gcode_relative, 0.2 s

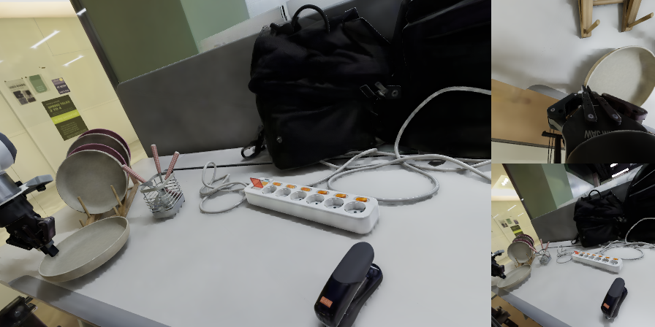R 315 453 49, 6 -14 -99, 45 -88 15, 4. Camera 104 -325 356, 78 49 -38, 41 -87 -29

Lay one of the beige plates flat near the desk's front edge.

G91 G1 X0.3 Y0.2 Z-7.7 A0.0 B-0.1 C0.1 S0.5
